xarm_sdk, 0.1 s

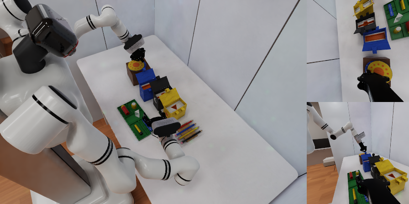R 315 -85 120, 19 93 -32, 97 -23 -10, 66. L 452 257 125, 42 -6 -90, -90 11 -43, 0. Camera 66 -501 847, 31 52 -80, 85 -52 0
right.set_servo_cartesian([314.9, -85.4, 120.2, -162.4, -70.3, 59.9])
right.set_gripper_position(850)
left.set_servo_cartesian([452.2, 256.6, 125.3, -154.6, -0.1, -97.1])
left.set_gripper_position(0)

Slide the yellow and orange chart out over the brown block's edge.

left.set_servo_cartesian([463.2, 254.3, 124.3, -158.0, -0.1, -97.1])
